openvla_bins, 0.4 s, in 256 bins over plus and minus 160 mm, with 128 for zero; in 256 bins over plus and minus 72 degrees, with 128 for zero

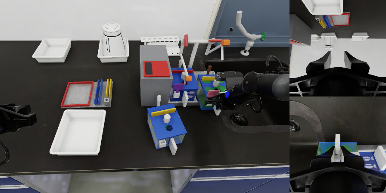R 292 38 654, -4 32 95, -100 -1 -4, 10. L -304 31 406, 4 -28 96, -100 -3 3, 30. Camera 604, 3 -66 -75

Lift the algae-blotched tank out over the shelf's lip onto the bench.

130 160 98 126 128 128 0 128 128 128 128 128 128 91
